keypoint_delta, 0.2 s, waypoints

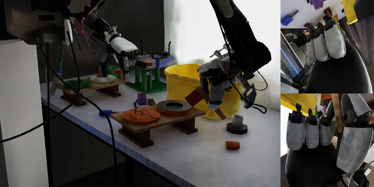R 200 320 906, -43 90 9, 9 15 -98, 13, tips 34 93 72, 35 55 77, 22 77 10, 38 76 -3, 52 74 -17. L -91 332 1257, -38 76 -53, 78 -5 -63, 94, tips 27 -128 76, 27 -8 81, 21 -71 12, 36 -70 -1, 51 -70 -13. Camera 438, 0 30 95, 100 0 0

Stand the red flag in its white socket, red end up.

R552505516469476513457473539t500500500i500500500 L500500500
